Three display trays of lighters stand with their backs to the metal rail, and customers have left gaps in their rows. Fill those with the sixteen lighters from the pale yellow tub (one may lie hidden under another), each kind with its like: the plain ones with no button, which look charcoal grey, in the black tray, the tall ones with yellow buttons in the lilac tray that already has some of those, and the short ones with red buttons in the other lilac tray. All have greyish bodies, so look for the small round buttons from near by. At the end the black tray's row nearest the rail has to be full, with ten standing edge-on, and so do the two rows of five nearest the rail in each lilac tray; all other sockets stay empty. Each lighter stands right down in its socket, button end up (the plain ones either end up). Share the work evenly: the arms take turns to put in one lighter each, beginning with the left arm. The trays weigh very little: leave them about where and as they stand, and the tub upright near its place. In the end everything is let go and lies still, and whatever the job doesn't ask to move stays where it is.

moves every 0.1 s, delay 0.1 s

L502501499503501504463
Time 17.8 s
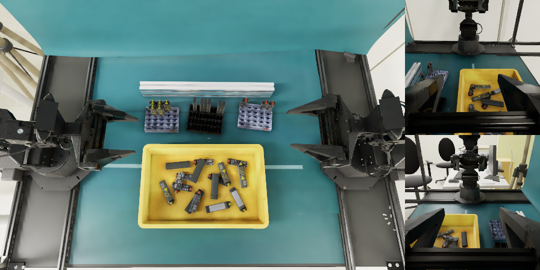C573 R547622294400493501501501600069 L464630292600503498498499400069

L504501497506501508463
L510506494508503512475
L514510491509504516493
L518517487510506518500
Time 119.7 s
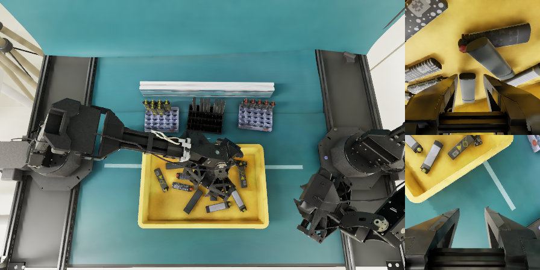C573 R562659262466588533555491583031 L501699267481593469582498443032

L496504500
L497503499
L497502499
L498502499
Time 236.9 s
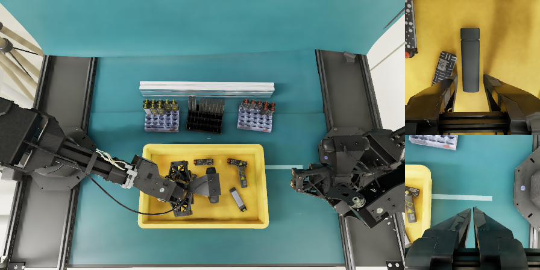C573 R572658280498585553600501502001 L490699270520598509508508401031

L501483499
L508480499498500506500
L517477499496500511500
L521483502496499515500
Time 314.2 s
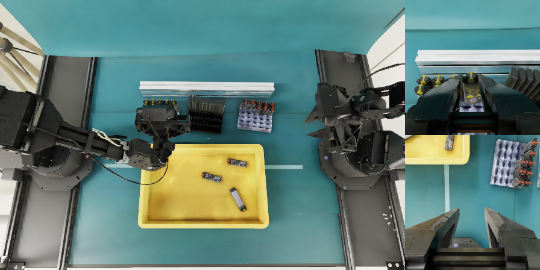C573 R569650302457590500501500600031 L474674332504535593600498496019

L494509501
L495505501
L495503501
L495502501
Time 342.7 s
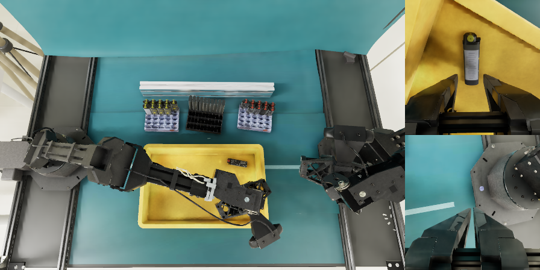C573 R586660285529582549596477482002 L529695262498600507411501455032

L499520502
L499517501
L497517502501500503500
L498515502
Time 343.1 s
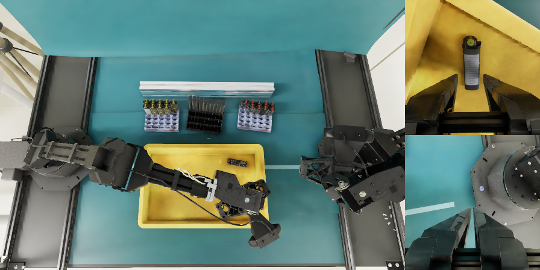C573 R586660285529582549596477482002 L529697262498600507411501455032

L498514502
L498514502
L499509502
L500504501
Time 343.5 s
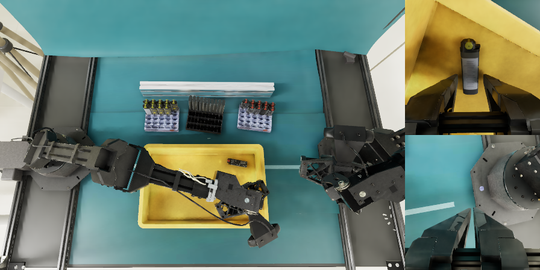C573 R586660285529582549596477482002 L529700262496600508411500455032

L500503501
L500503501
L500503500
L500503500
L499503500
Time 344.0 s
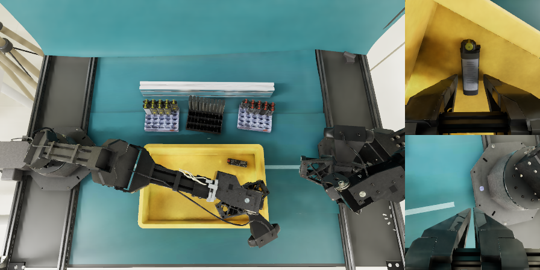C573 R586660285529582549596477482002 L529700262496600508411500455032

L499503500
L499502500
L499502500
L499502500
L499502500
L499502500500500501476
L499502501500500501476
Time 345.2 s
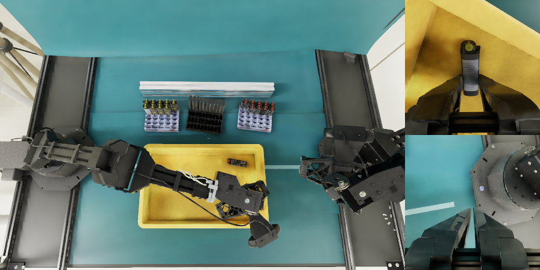C573 R586660285529582549596477482002 L529700262496600507411500455019

L499503501
L498494501
L497486501
L486486508500493501490
L476487515500486500490
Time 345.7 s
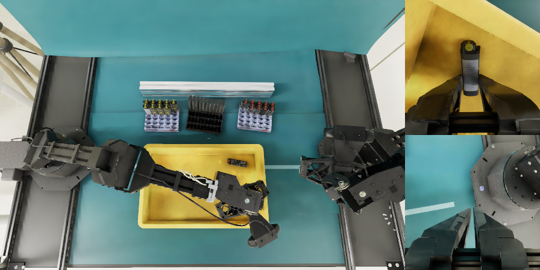C573 R586660285529582549596477482002 L528700262495600508411499454019

L470487521500482499490
L468487525500481498490
L467487527499480498490
L467487526499480498490
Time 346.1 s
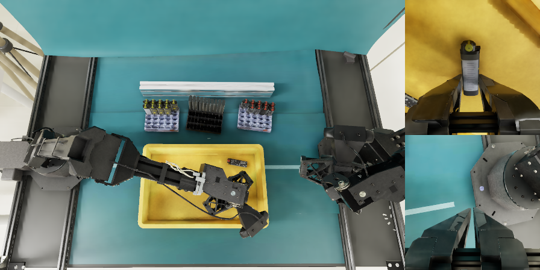C573 R586660285529582549596477482002 L516700267492599508422499437019

L468487526499480498490
L467487525500480498490
L480489517500487498490
L492489509499494498490
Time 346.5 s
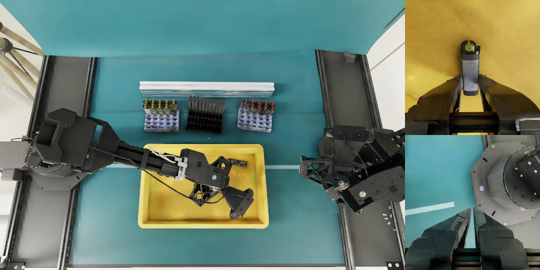C573 R586660285529582549596477482002 L505699275491599506439499421019

L499493503
L501496501
L501497502
L500499503
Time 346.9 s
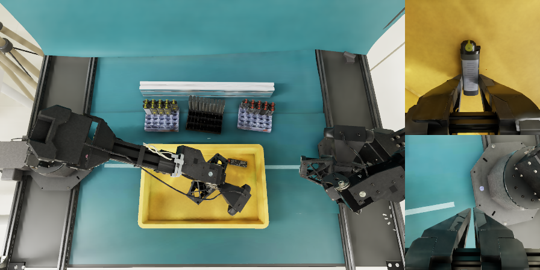C573 R586660285529582549596477482002 L504700276491599505441499420019

L499498503500499499514
L499498503500499500514
L499498503500499500511
L498499502
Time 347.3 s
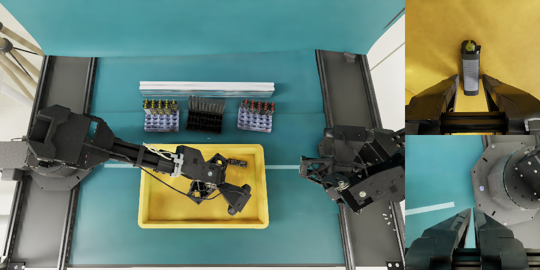C573 R586660285529582549596477482002 L504700276492600505441500420031

L498499502
L498498502
L498498502
L499499502
hold
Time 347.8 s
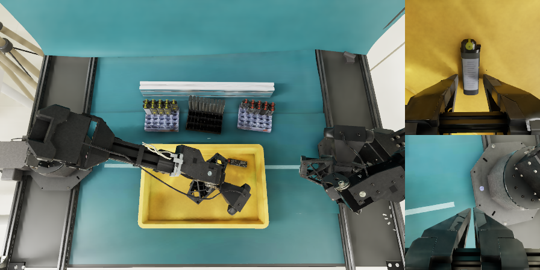C573 R586660285529582549596477482002 L504700276492600505441499419031

L501491501
L501483501
L506481496502500502500
L515480491504500503500
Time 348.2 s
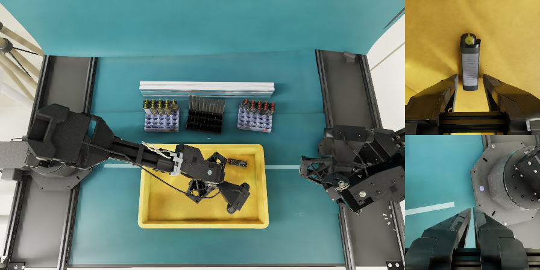C573 R586660285529582549596477482002 L503697277489599506442498419031

L519483486506501505500
L517490483506502507500
L511494485504503505500
L512495486504502504500
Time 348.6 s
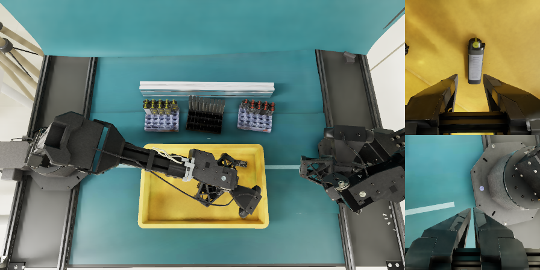C573 R586660285529582549596477482002 L507693275482598511443499418031

L512496488504502504500
L512496487504502504500
L508497489503502502500
L507497489502502502500
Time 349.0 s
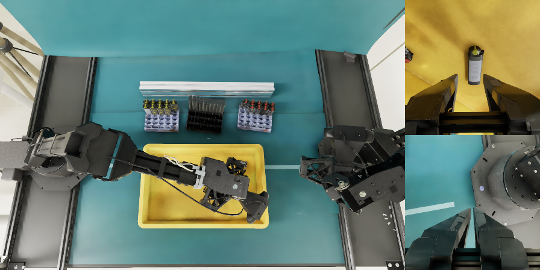C573 R586660285529582549596477482002 L510692273476596515443499418031

L509497489502502502500
L509497488503502502500
L509496488503502502500
L507497489503502502500
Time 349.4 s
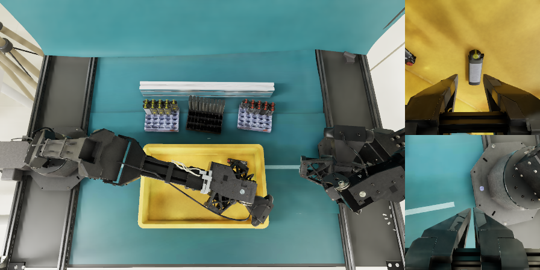C573 R586660285529582549596477482002 L513691272473594518443499418031

L505498490
L503498491
L502498493
L503498493
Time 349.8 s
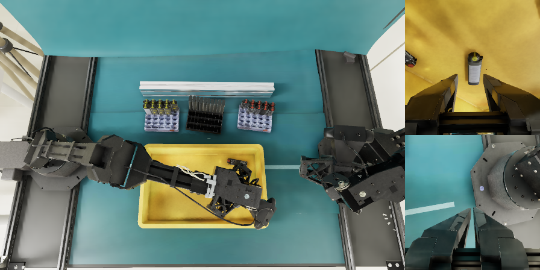C573 R586660285529582549596477482002 L514691271470593520443499418031

L503498493
L502498493
L501498494
L501499496
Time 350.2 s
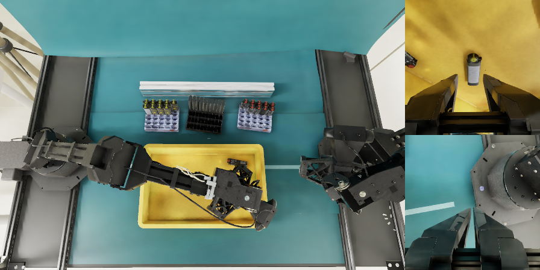C573 R586660285529582549596477482002 L514691270471594520442500419031

L501499498
hold
hold
hold
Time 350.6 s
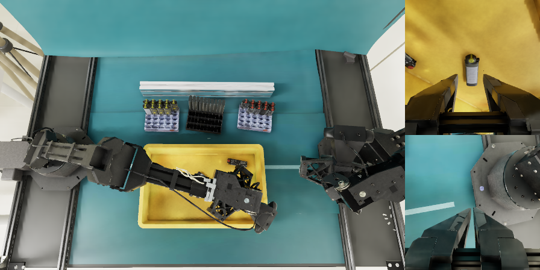C573 R586660285529582549596477482002 L514690269472594520441500419031

L498506502499499500500
L496511502
L497514502
L498511502
L499508502
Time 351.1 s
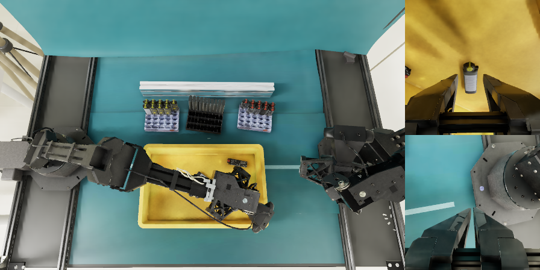C573 R586660285529582549596477482002 L513695269471594520441499419031

L499507502
L499507502
L499508502
L498510502
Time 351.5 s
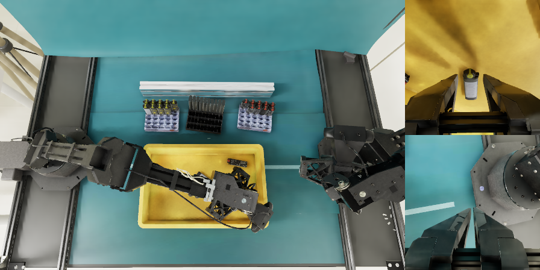C573 R586660285529582549596477482002 L514698269473594520441500419031

L497511502
L497509502
L497506502
L497504502
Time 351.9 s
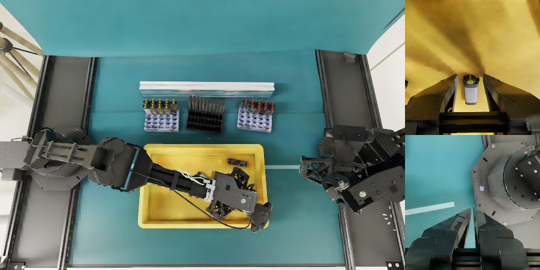C573 R586660285529582549596477482002 L514699269473594520441500419031

L497504503
L497504502
L498504502
L498504502
L497504502
L497504502
L498504502
L498504502
L497504502
L497504502
L498504502
L498504502500499501476
L497504502500499501476
L498504503500499500486
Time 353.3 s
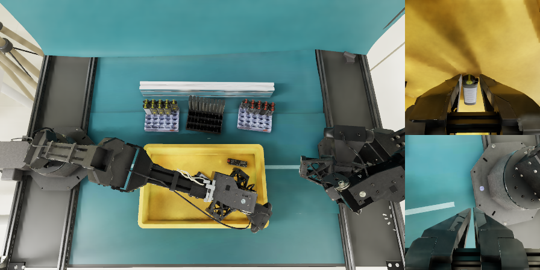C573 R586660285529582549596477482002 L514699268473594519441499419020

L498503503500499500489
L498504503500499501489
L498504503500499501489
L499504503
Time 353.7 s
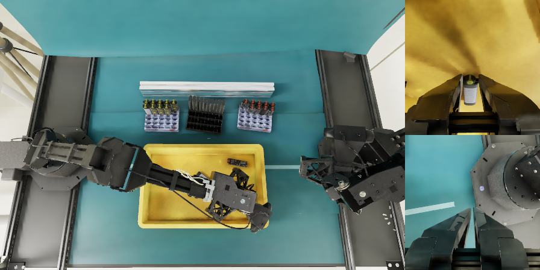C573 R586660285529582549596477482002 L514699268473594519441500419019

L499504503
L499491503
L499479503
L497465506505499497490
L497454508510500493490
L490445514514500490490
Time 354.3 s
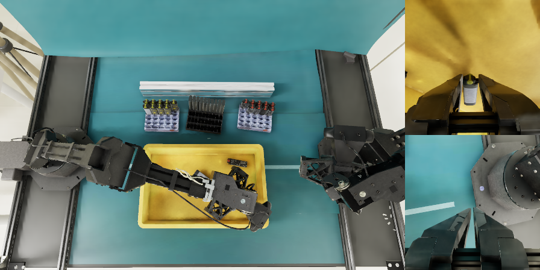C573 R586660285529582549596477482002 L512695270472593523442502419019

L481442516515501489490
L486458511514479484490
L494476505513458478490
L498489503512446476490
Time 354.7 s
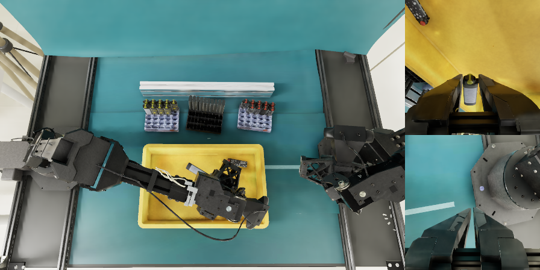C573 R586660285529582549596477482002 L508681274480591536458526413019

L499491503511444476490
L500491502511444476490
L501491503511444476490
L501490502511444475490
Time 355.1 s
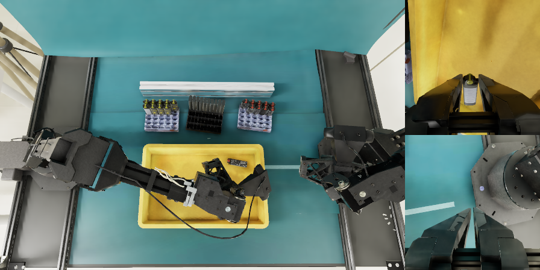C573 R586660285529582549596477482002 L507681274480591537534542416019

L502491502511443475490
L502491503511443475490
L503490503511444475490
L490478514512465480490
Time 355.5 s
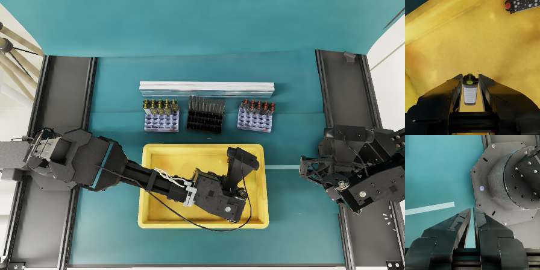C573 R586660285529582549596477482002 L507681273480591538594529480019

L478464526513486485490
L472460531513497489490
L471466529513500491490
L473474525511501493490
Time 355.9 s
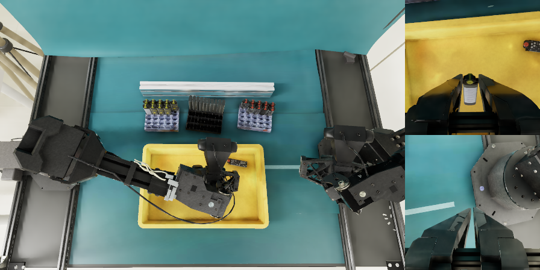C573 R586660285529582549596477482002 L500673281486587547598517496019

L473477525511501493490
L471478527512501493490
L472480527512501494490
L472484527513501494490
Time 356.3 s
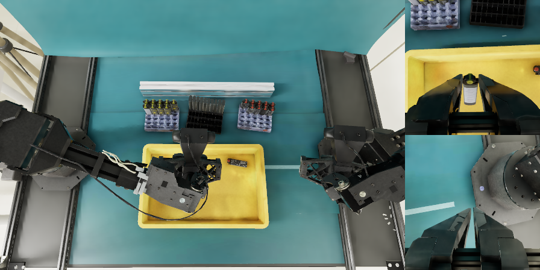C573 R586660285529582549596477482002 L489665291494580560600510497019

L474487527513501493490
L477490525512501494490
L484493518509501496490
L487497515506501498490
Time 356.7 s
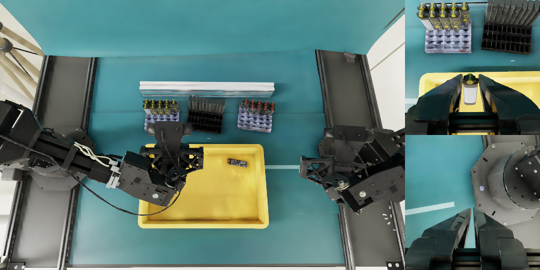C573 R586660285529582549596477482002 L481662297499573568600503498019

L489501514504501499490
L490502513
L491502513
L492502513
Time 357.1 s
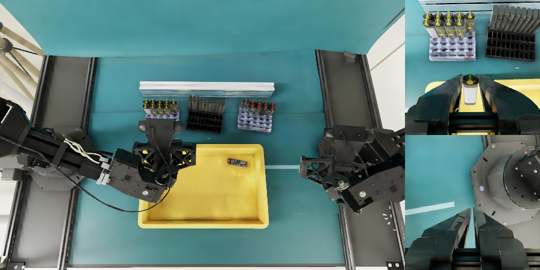C573 R586660285529582549596477482002 L478662300501571570600502497019

L493501514
L494502514
L494502513503499500490
L494502512
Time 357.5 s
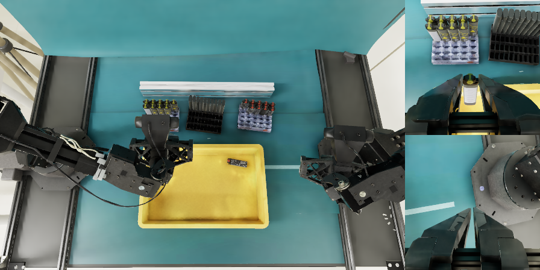C573 R586660285529582549596477482002 L476663303501571571600501497019

L496500509
L497500507
L498500506
L498500506
